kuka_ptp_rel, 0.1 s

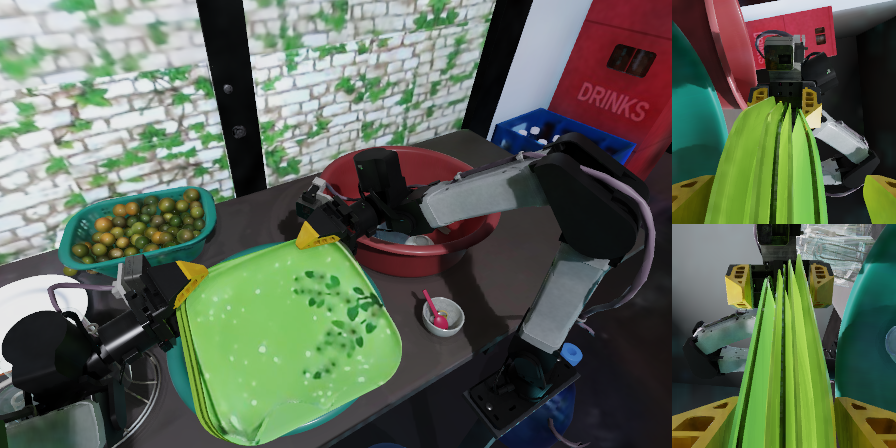R joints 21 94 52 21 -77 61, 284 -28 237, -15 99 -7, 17 -4 -98, 44. L joints -5 85 26 70 72 -93, 284 129 239, 22 -97 6, -16 2 99, 74. Camera -87 117 651, 65 -36 -67, -48 -88 0

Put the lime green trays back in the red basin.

R: PTP_REL {A1 0.01, A2 -0.07, A3 -0.05, A4 -0.02, A5 -0.02, A6 0.00}
R: GRIP(0.0)
L: PTP_REL {A1 1.46, A2 2.04, A3 2.22, A4 0.72, A5 0.44, A6 -0.87}
L: GRIP(74.8)
